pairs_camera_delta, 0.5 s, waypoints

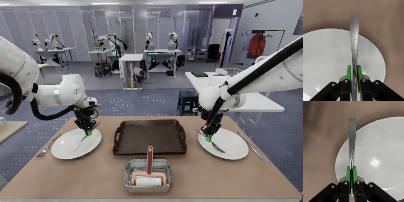R 308 203 757, -4 92 40, 89 -15 44, 7. L -366 186 813, 6 92 40, 95 6 -30, 15. Camera 573, -1 -90 -44

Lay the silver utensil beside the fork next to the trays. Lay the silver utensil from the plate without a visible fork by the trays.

R: position x=-44 y=-3 z=+15 rotation rx=-3.1 ry=+16.3 rz=+10.8 grip=-6 | L: position x=+67 y=+10 z=-19 rotation rx=-2.5 ry=-9.6 rz=-7.7 grip=-14
